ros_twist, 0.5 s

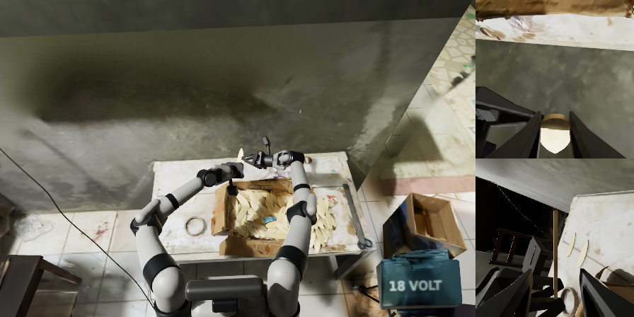R 616 -84 248, 30 91 -27, 31 -36 -88, 42. L 585 -55 228, 62 -40 -68, 27 92 -29, 25. Camera -128 -41 1332, 57 -1 -82, -4 -100 -2

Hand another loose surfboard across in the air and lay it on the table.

right_twist: {linear: {x: -0.005, y: -0.018, z: 0.007}, angular: {x: 0.00, y: 0.00, z: 0.00}}
right_gripper: {position: 0.043}
left_twist: {linear: {x: 0.000, y: 0.000, z: 0.000}, angular: {x: 0.00, y: 0.00, z: 0.00}}
left_gripper: {position: 0.021}
